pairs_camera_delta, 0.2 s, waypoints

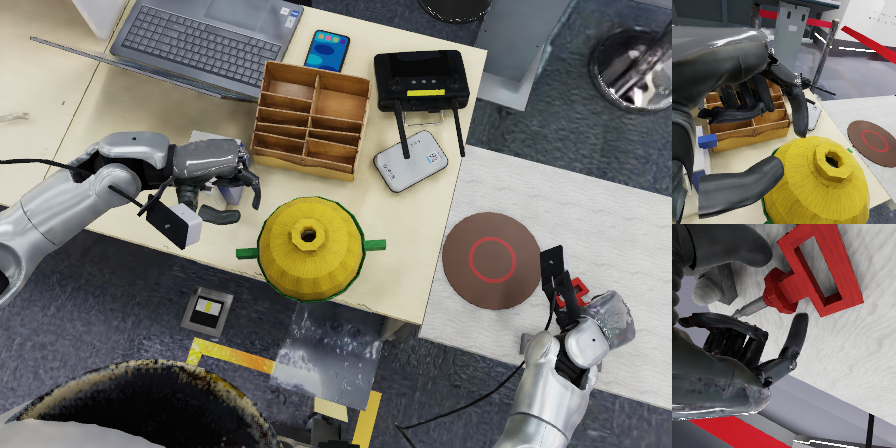R 446 158 978, 2 25 97, 88 -47 10, 49, tips 71 121 87, 20 171 114, 8 114 53, -11 115 52, -33 111 53. L -134 -21 791, 53 67 53, -85 43 31, 25, tips 46 -113 93, 15 -139 115, -6 -101 57, -21 -103 55, -45 -99 55. Camera 1002, 0 -29 -96

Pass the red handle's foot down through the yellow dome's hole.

R: position x=+0 y=+0 z=+0 rotation rx=+0.1 ry=+0.0 rz=+0.0 grip=+1 thumb thumb_x=+0 thumb_y=+0 thumb_z=+0 index index_x=+0 index_y=-1 index_z=+0 | L: position x=+0 y=+0 z=+0 grip=+1 thumb thumb_x=-1 thumb_y=-1 thumb_z=-1 index index_x=+0 index_y=+1 index_z=+0
